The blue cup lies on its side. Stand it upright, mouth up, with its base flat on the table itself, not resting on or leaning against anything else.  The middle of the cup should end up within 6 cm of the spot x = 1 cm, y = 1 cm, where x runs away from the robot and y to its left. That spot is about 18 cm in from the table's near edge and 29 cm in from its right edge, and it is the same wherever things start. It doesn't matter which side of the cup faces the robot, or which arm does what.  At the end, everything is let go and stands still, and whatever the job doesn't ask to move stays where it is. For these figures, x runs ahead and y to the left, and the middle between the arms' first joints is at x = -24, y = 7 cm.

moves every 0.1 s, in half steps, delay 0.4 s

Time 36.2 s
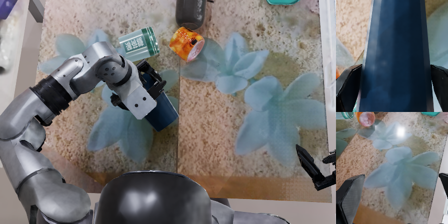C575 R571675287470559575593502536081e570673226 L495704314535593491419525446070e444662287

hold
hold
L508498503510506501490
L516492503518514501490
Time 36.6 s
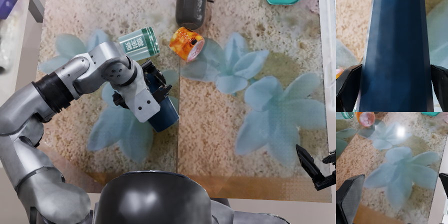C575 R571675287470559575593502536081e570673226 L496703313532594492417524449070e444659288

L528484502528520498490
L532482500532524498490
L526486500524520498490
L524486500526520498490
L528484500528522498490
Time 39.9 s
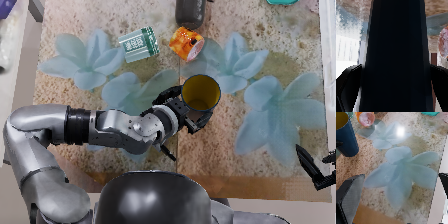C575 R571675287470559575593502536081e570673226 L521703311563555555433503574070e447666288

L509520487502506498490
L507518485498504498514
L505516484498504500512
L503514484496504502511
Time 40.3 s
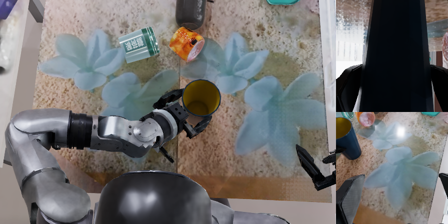C575 R571675287470559575593502536081e570673226 L522706311565551556435500576070e448667287

L507504487
L507502487
L507502489
L507502489
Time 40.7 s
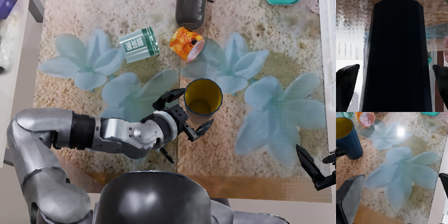C575 R571675287470559575593502536081e570673226 L522708310565551556435500576081e448667288

L499496482
L490490477
L486484469
L486490479e490480505
L488488477e492478507
L486488475
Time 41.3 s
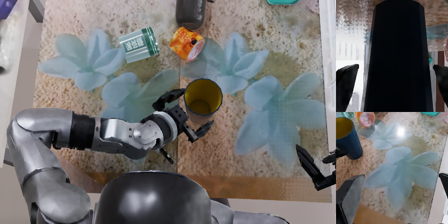C575 R571675287470559575593502536081e570673226 L522706309566551554436500577081e448666288

L478490471
L480484471
L480482473
L486488477
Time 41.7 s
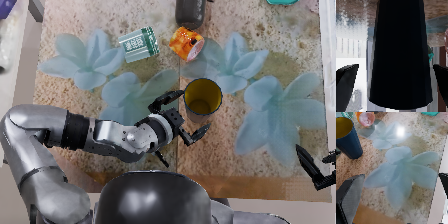C575 R571675287470559575593502536081e570673226 L519704307567551555437499578081e445663288

L488488479
L488484479
L484478479e488472499
L484478477e488470499
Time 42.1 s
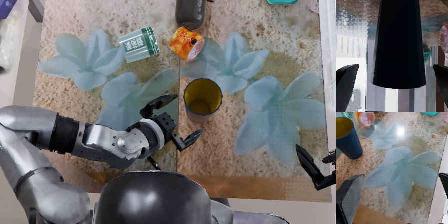C575 R571675287470559575593502536081e570673226 L515700304567551555437500577081e442660287

L484478475494500502500
L488492479492500503500
L493500484492502501500
L495506488
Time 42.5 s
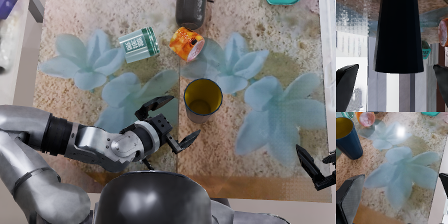C575 R571675287470559575593502536081e570673226 L513695302567550555437498578081e440657286

L497506490
L499506490
L499506492
L499506492
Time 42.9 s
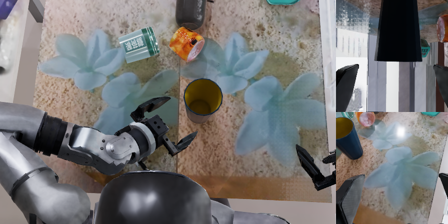C575 R571675287470559575593502536081e570673226 L512694301566551555437499577081e439654286

L497506492
L497506492
L499506492
L499506492
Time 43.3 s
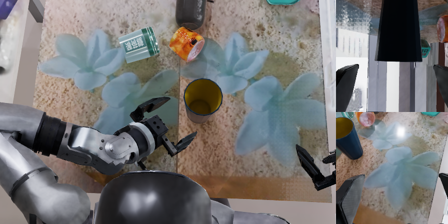C575 R571675287470559575593502536081e570673226 L512694301567551554437500578081e439653286

L499506492
L499506492
L499506492
L499506492
L500502494
L500502494
L500502494
L500502496
L500502496
L500502496
L500502496
L500502496
L500502496
L500502496
L500502496
L500502496
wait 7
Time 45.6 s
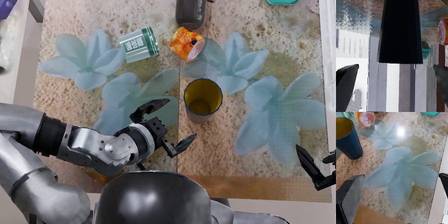C575 R571675287470559575593502536081e570673226 L512694300567552553437501578081e439654286

hold
hold
hold
hold
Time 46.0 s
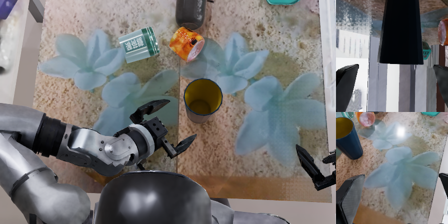C575 R571675287470559575593502536081e570673226 L512694300567552553437501578081e439654286

done
